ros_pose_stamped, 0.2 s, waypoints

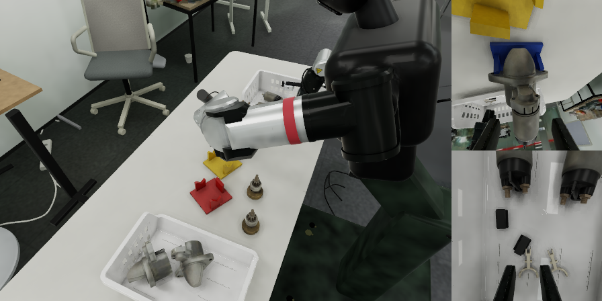R 215 -423 74, 25 3 -97, 12 -99 0, 26. L 405 -74 173, 8 -66 -75, 99 -6 16, 56. Camera 41 691 913, 31 -61 -73, -89 -45 0
right_pose: {position: {x: 0.2150, y: -0.4229, z: 0.0740}, orientation: {x: -0.990, y: -0.058, z: -0.128, w: 0.008}}
right_gripper: {position: 0.0257}
left_pose: {position: {x: 0.4049, y: -0.0743, z: 0.1726}, orientation: {x: 0.701, y: 0.619, z: -0.200, w: 0.291}}
left_gripper: {position: 0.0562}

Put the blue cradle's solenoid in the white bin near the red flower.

right_pose: {position: {x: 0.2151, y: -0.4230, z: 0.0820}, orientation: {x: -0.990, y: -0.058, z: -0.128, w: 0.008}}
right_gripper: {position: 0.0263}
left_pose: {position: {x: 0.4051, y: -0.0830, z: 0.1637}, orientation: {x: 0.702, y: 0.619, z: -0.200, w: 0.291}}
left_gripper: {position: 0.0719}
